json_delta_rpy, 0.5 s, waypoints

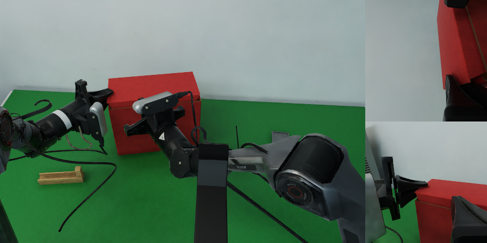R 403 133 212, 85 52 -5, 52 -85 0, 0. L 450 230 196, 82 -56 -10, -12 0 -99, 9. Camera -196 11 752, 71 3 -70, 5 -100 0

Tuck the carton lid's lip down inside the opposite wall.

{"right": {"position": {"x": 12.2, "y": -3.4, "z": 9.6}, "rotation": {"roll": -2.2, "pitch": 11.8, "yaw": 11.1}}, "left": {"position": {"x": -19.6, "y": 9.7, "z": -8.0}, "rotation": {"roll": -0.7, "pitch": 1.4, "yaw": -0.6}, "grip": 0.13}}
